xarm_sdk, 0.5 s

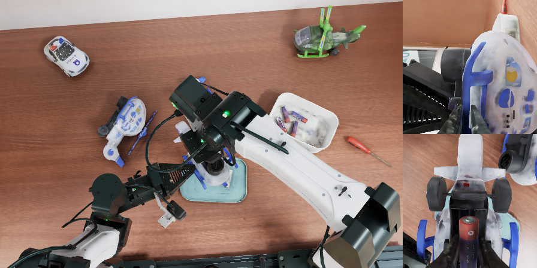R 273 19 189, 14 18 -97, 53 -85 -8, 13. L 220 49 169, 34 -94 -6, -4 4 -100, 5. Camera 54 33 900, 32 -2 -95, -6 -100 0
right.set_servo_cartesian([273.4, 18.6, 189.3, -175.2, -12.2, 30.8])
right.set_gripper_position(117)
left.set_servo_cartesian([220.2, 49.1, 168.7, -93.2, -1.6, -160.1])
left.set_gripper_position(46)

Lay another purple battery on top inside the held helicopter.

right.set_servo_cartesian([272.3, 18.3, 188.0, -175.0, -11.8, 30.6])
right.set_gripper_position(249)
left.set_servo_cartesian([221.9, 49.6, 168.9, -93.1, -1.4, -159.6])
left.set_gripper_position(0)
